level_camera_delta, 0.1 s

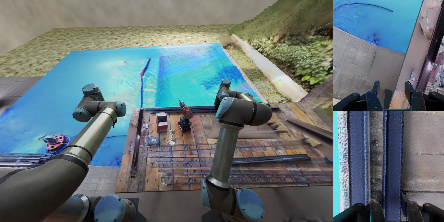R 457 907 874, 0 100 -1, 2 -1 -100, 34. L -386 708 534, -1 100 0, 94 1 34, 48. Camera 928, -1 72 69, 100 1 0

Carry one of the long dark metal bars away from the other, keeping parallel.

R500478502501500500466 L500500500500500500501
